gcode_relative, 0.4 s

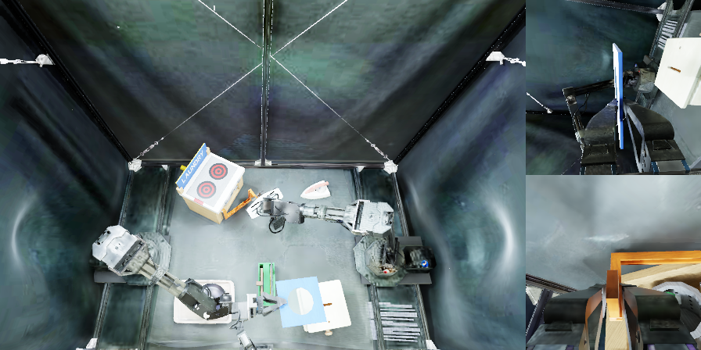R 233 29 90, 45 32 -83, -59 80 -1, 11. L -171 -60 270, 5 -100 -3, -17 2 -99, 4. Camera -219 12 1231, 44 -1 -90, 1 -100 1

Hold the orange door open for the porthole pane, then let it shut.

T1 G91 G1 X-35.6 Y-8.8 Z-0.7 A-0.1 B0.2 C-13.5 S6.1
T2 G91 G1 X45.0 Y47.3 Z74.0 A-1.5 B9.2 C-7.3 S0.0
